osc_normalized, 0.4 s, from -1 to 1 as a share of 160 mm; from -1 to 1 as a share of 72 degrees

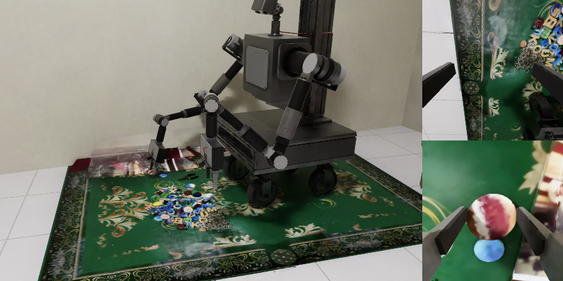R 551 -340 48, 27 0 -96, 9 -100 3, 51. L 465 407 317, 0 -2 -100, -4 -100 2, 82. Camera 904 1614 945, -32 -88 -34, -94 34 0

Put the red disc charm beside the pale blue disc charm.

[-0.001, -0.024, -0.131, 0.004, -0.002, -0.017, -0.56, 0.000, 0.000, 0.000, 0.000, 0.000, 0.000, -1.00]
